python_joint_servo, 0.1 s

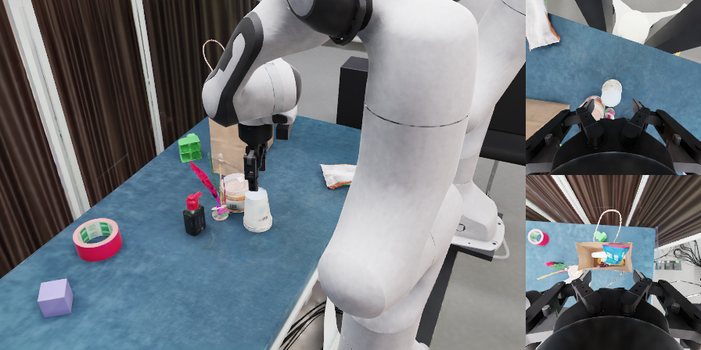R joints -2 -19 -5 -131 3 129 -61, 518 -307 381, 29 3 -95, 12 -99 0, 85. L joints -12 1 -25 -142 1 143 80, 378 -29 142, -1 0 -100, -32 95 0, 76. Camera -86 735 764, 42 -71 -57, -87 -49 -2
right.servo_j([-0.038, -0.330, -0.083, -2.284, 0.052, 2.247, -1.057])
right.gripper.move(0.085)
left.servo_j([-0.208, 0.019, -0.430, -2.483, 0.012, 2.495, 1.390])
left.gripper.move(0.076)

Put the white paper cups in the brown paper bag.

right.servo_j([-0.042, -0.460, -0.076, -2.365, 0.017, 2.131, -1.059])
left.servo_j([-0.217, 0.154, -0.406, -2.482, 0.126, 2.619, 1.324])
